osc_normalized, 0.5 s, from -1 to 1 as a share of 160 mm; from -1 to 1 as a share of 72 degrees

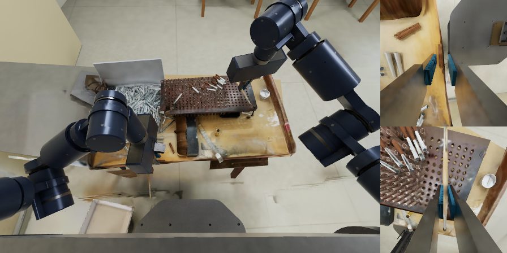R 619 -194 119, 18 7 -98, 29 -96 -1, 8. L 372 114 27, -4 -16 -99, -100 5 3, 19. Base. Head 0 60. Camera 156 1 629, 50 0 -87, 0 -100 0

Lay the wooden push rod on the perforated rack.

[-0.015, 0.008, -0.097, 0.000, 0.000, 0.005, 0.53, 0.021, 0.007, -0.076, -0.006, -0.004, 0.048, 0.71, 0.000, 0.000, 0.000, 0.000, 0.000]
